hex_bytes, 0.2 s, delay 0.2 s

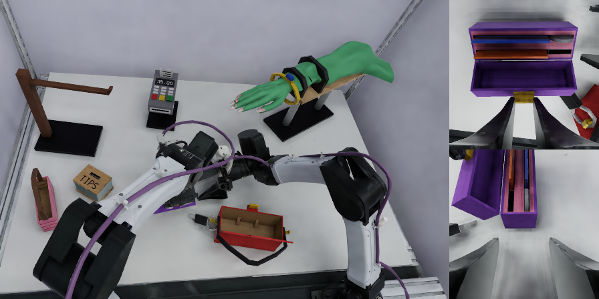R 80 824 456, -92 26 -30, -31 1 95, 55. L 14 769 382, -11 93 35, 95 -1 32, 21. Camera 859, 15 80 58, 98 -18 0

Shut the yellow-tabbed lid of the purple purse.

8017F88418008008005F4800800800800800800FFF
